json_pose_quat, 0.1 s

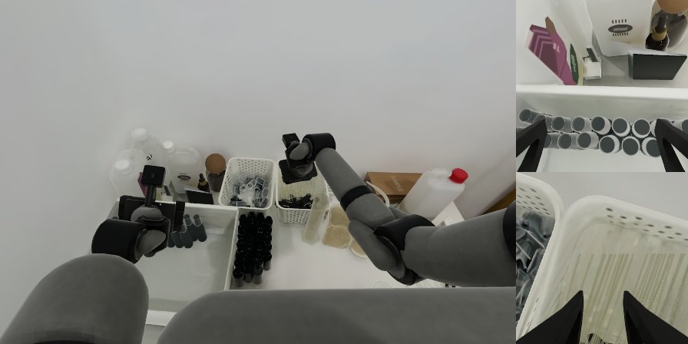R 607 -60 94, 42 11 -90, 24 -97 -1, 33. L 433 294 176, 74 15 -66, 1 -98 -21, 89. Base. Camera 63 57 696, 69 -2 -73, -1 -100 1
{"right": {"position": [0.607, -0.060, 0.094], "rotation": [0.032, -0.967, -0.115, -0.223], "gripper": 0.033}, "left": {"position": [0.433, 0.294, 0.176], "rotation": [0.097, -0.909, 0.037, -0.403], "gripper": 0.089}, "base": [0.000, 0.000, 0.000]}

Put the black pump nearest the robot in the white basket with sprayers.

{"right": {"position": [0.604, -0.062, 0.123], "rotation": [0.049, -0.960, -0.138, -0.238], "gripper": 0.034}, "left": {"rotation": [0.098, -0.909, 0.037, -0.403]}}
